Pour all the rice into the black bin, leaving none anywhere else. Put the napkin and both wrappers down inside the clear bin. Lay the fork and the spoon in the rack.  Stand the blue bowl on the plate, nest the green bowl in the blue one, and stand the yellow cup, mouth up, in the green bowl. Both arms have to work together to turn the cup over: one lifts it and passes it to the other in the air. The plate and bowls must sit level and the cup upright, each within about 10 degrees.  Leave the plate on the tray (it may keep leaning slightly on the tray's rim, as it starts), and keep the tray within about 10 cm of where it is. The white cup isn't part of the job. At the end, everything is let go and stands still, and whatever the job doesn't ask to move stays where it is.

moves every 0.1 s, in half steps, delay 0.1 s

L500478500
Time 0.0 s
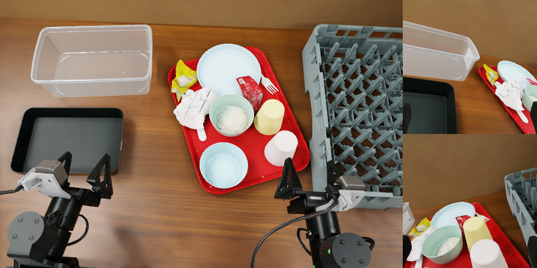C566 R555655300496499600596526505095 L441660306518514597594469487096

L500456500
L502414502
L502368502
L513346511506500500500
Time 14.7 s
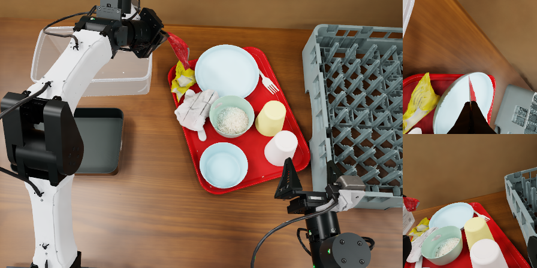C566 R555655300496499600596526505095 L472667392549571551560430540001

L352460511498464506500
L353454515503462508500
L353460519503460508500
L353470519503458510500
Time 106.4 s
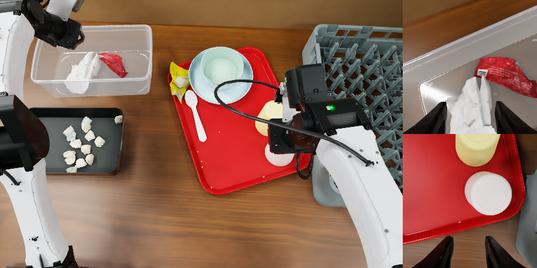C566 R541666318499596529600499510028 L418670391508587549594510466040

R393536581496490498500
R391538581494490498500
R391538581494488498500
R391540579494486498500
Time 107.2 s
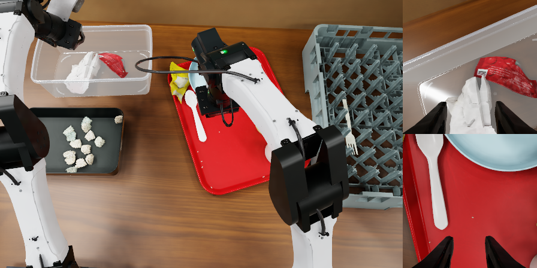C566 R506682345497598517596498528028 L418670391508587549594510466040

R426550541494488502500
R449542525498492502500
R470522508
R480510501
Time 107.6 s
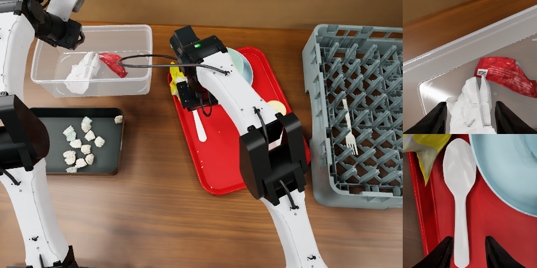C566 R499689351497599515595499531028 L418670391508587549594510466040

R484504497
R486506495
R486506495
R486506495
R488506497
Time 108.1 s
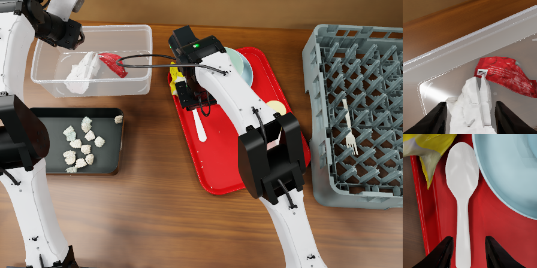C566 R497689351496599516595499532028 L418670391508587549594510466040

R492506497
R498504498
hold
hold
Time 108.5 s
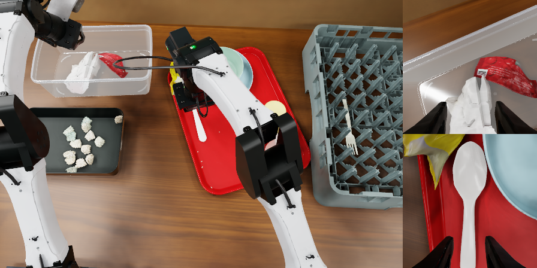C566 R496690350496599515595499533028 L418670391508587549594510466040

hold
R500516500
R500530500
R500546498
R505562488496502498500
R505564486494502496500
R507560486494502496500
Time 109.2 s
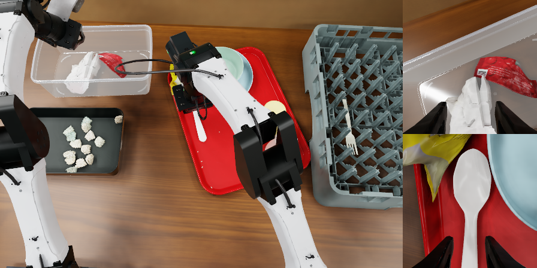C566 R496696351495598517595499533028 L418670391508587549594510466040

R505552488
R505548488
R505536488
R505526488
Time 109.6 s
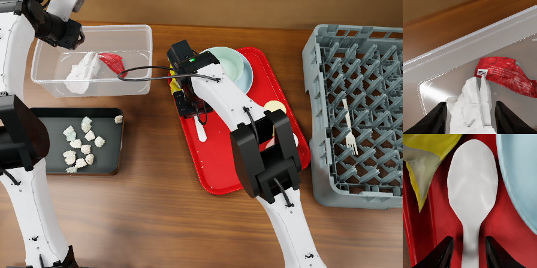C566 R496701351495599516595499533028 L418670391508587549594510466040

R505518488
R505516490
R505516490
R505516490
R505514490
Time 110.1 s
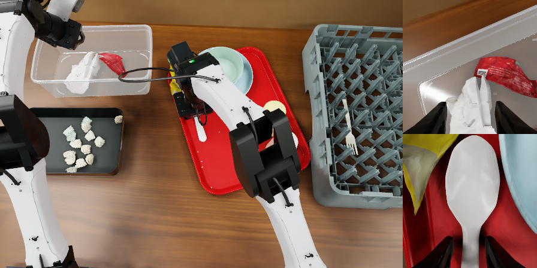C566 R496702351495599516595499533028 L418670391508587549594510466040

R505514490
R505514490
R505514490
R505514490
R505514490
R505516490
R502508494
R500500500
R500500502496502498495
R498500504498502500495
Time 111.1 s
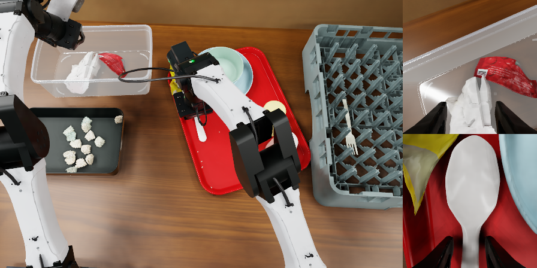C566 R496702351495599515594499533026 L418670391508587549594510466040

R498500504500502500492
R500500502500502500492
R502500502500502498492
R502500502500502498492
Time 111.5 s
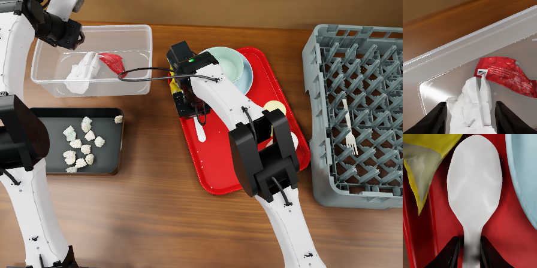C566 R495702351495599515594500533015 L418670391508587549594510466040

R502500502500502498494
R500500504500502500495
R502500504502502500495
R502500502502502500495
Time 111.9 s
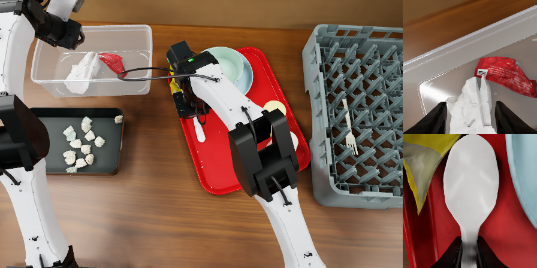C566 R495702351495599514595500533013 L418670391508587549594510466040

R505492490500502500506
R509482479
R509454477504500500500
R509424477506500502500
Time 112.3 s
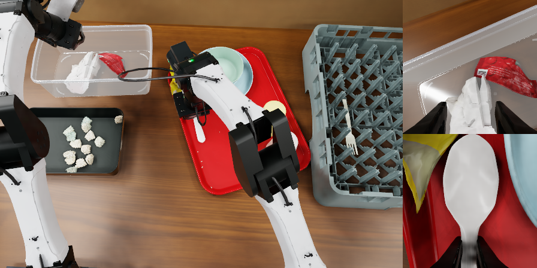C566 R496702350496599514595500532013 L418670391508587549594510466040

R503380488512500505500
R500338498521500511500
R499314508527500514500
R499302516531500516500
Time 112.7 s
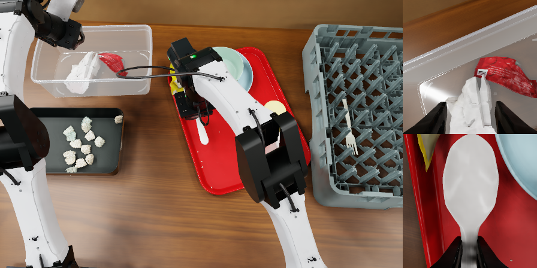C566 R497688346496599514595500532013 L418670391508587549594510466040

R523308513531502514500
R549322509529502510500
R584346501528506504500
R615366505528510498500
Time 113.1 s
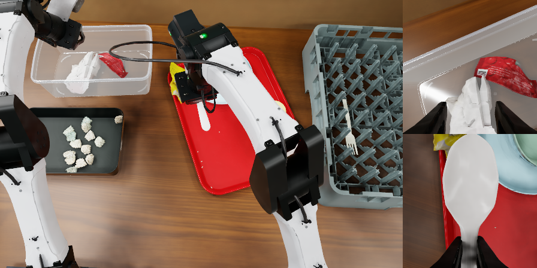C566 R501666346491597524595501530013 L418670391508587549594510466040

R638388495524512494500
R643412487519510491500
R645428483517508489500
R643430483517506489500
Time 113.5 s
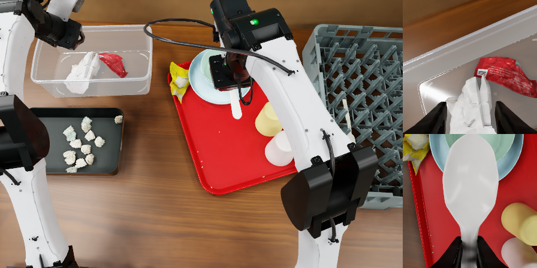C566 R523653346497594533598496521013 L418670391508587549594510466040

R641426483519506489500
R639424481519506489500
R637426479519506487500
R639428479519504487500
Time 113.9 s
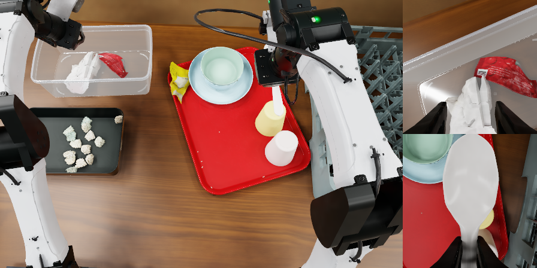C566 R545645345504592539599490513013 L418670391508587549594510466040

R639432477517504487500
R637432475517504487500
R633430476517504487500
R629426476519502487500
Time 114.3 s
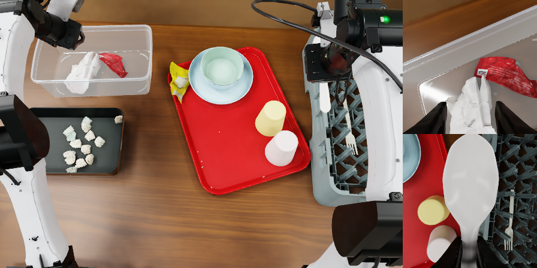C566 R568638343512589543599484504013 L418670391508587549594510466040

R629418478521502487500
R627408478523502487500
R625408478525502486500
R623420478521502487500
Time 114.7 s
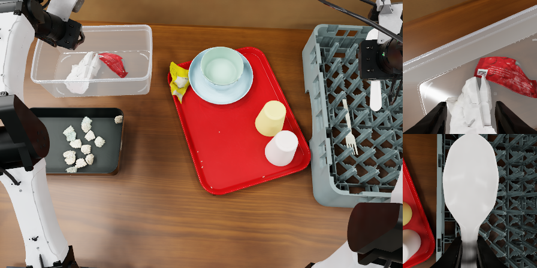C566 R591629340522585549597478495013 L418670391508587549594510466040

R611460479511500491500
R599492486504500496500
R567538490486496507500
R542560495475492516500
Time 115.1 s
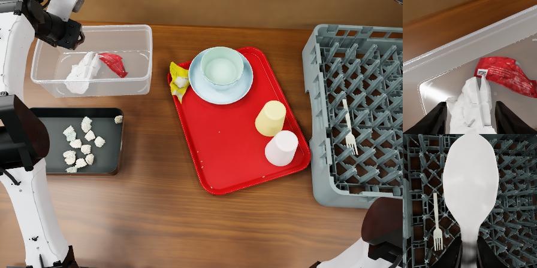C566 R609629337526584547597476489013 L418670391508587549594510466040

R516582497469492520500
R508592501469492520500
R502600498469494522500
R502600498469496522500
